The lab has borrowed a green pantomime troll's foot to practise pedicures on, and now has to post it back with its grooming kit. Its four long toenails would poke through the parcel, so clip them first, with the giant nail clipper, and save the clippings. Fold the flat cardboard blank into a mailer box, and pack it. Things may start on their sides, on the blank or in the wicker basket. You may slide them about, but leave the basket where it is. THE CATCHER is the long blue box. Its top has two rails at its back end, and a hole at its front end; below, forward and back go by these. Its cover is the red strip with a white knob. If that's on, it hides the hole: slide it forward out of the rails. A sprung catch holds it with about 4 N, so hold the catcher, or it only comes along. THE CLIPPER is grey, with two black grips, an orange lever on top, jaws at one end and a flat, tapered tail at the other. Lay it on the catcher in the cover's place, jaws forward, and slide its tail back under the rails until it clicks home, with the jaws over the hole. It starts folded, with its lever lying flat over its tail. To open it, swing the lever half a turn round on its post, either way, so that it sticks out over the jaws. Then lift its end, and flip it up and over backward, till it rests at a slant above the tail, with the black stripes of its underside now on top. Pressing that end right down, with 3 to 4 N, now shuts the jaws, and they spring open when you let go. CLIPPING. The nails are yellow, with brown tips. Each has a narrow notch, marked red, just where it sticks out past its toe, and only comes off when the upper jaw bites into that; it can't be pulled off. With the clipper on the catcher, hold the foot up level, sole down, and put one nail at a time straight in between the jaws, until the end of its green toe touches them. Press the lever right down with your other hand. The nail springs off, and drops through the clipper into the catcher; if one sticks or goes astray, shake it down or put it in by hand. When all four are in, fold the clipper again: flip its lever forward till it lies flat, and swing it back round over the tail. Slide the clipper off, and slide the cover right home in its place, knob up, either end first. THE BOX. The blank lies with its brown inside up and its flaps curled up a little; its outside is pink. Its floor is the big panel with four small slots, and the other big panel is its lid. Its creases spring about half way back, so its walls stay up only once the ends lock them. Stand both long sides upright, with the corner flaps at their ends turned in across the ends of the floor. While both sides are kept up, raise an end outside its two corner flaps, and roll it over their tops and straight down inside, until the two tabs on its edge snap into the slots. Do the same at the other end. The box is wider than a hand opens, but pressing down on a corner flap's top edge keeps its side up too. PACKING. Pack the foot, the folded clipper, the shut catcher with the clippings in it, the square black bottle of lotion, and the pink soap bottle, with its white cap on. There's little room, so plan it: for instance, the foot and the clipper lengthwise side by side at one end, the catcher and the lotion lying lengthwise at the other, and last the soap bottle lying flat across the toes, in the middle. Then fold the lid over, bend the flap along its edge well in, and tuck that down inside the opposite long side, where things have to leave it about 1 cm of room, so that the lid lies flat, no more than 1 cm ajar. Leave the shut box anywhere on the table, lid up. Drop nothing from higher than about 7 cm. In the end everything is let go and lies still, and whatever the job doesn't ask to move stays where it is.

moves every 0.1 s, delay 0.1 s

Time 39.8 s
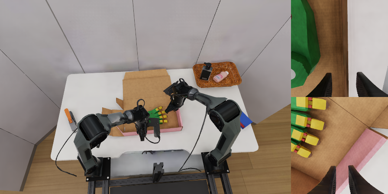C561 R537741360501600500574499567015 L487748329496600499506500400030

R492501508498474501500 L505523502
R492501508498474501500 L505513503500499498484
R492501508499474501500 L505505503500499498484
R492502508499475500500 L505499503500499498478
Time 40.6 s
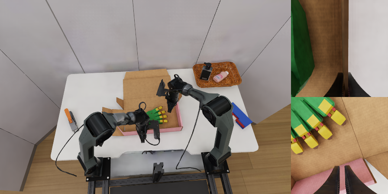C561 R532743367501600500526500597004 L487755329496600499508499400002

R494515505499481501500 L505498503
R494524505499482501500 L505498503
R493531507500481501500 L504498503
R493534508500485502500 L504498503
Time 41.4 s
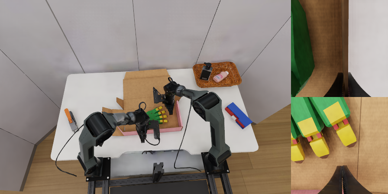C561 R529758369502600498493502600000 L487755329496600499508499400002

R501516500 L504498503
R502515499 L504498503
R502513499 L504498502
R502511500 L504498502
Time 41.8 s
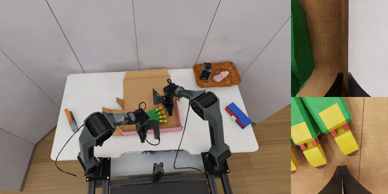C561 R528762369502600499492502600000 L488755329496600499508499400002

R502511499 L504498503
R502514499 L504498502
R501516499 L504498502
R501515499 L504498502
R501515499 L504498502
R501515499 L504498502
R501515499 L503498502
R501515499 L503499502
R501515499 L503499502
R501515500 L503499502
R501515499 L503499502
R501515499 L503499502
R501515499 L503499502
R501515500 L503499502
R501515499 L503499502
R501515499 L503499502
R501515499 L503499502
R501515499 L503499502
R501515499 L503499502
R501515499 L503499502
R501515500 L502499502
R502515500 L502499502
R501515499 L502499502
R501515499 L502499502
R501515499 L502499502
R501515499 L502499502
R501515499 L502499502
R501515499 L502499501
R501515499 L502500501502500499498
R501515499 L502500500504500499498
R501515499 L502500500505500499498
R501515499 L502501499507500500498
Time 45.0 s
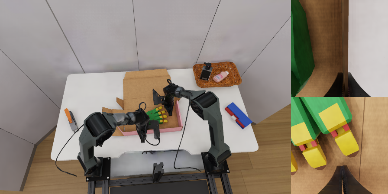C561 R528763370502600499492502600000 L488755329496600500508500400002

R501515499 L502502499507500500498
R502515499 L502502499508500499498
R501515499 L502502498508500499498
R501515499 L502503498508500499498
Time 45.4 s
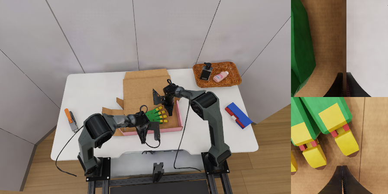C561 R528763370502600499492501600000 L488755329495600506508506401003

R501515499 L502503498507500499497
R501515499 L500500500500500500497
R501516499 L500500500500500500497
R502516499
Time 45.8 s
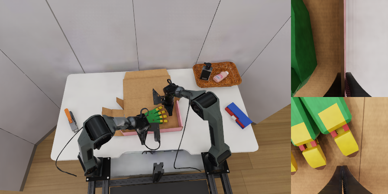C561 R528762370501600499492501600000 L488755329495599510508510401003

R502515499
R501515499
R501515499
R501515499
R501515499
R501515499
R501515499
R501515499
R501515499
R501515499 L500500500498500500497
R501515499 L501500501496500499497
R501515499 L501499501493501499497
R501515499 L501499502491500499497
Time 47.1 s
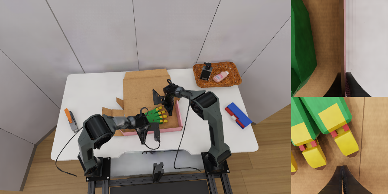C561 R528763370501600499492501600000 L488755329495600508508508401003

R504509499 L502501502492500499497
R507503500 L502503502494500499498
R509497499 L501506501497501499498
R510492498 L500509501
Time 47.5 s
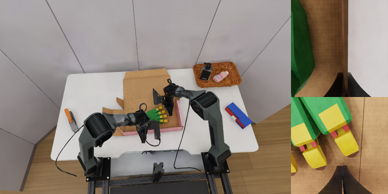C561 R529763370501600499492501600000 L488755329497600502508502400002

R509491498 L499509500
R507491499500501499514 L499512500
R507492497499503498512 L499515501
R509493495499507496526 L499515501
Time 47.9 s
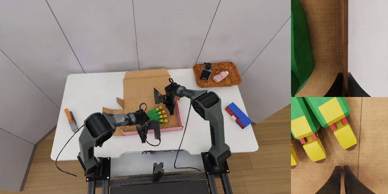C561 R530761370501600500492501600008 L488755329497600502508502400002

R510494496499510494519 L499514500
R510496496499512492528 L499514500
R508498495499513491519 L499514501
R506499495499513492527 L499514501
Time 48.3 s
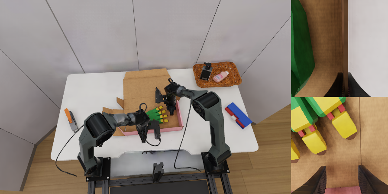C561 R533760370508600498503501600044 L488755329497600502508502400002

R506501495499512492520 L499514501
R507502495499512492528 L499514501
R507502495499512492519 L499514501
R505501496499508495509 L499514500
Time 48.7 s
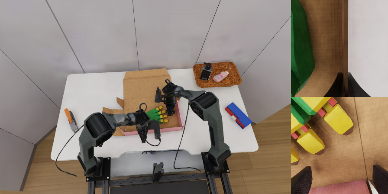C561 R534760368516599497517501599081 L488755329497600502508502400002

R503500498499504497500 L499514500
L499514501
L499515501
L499514501
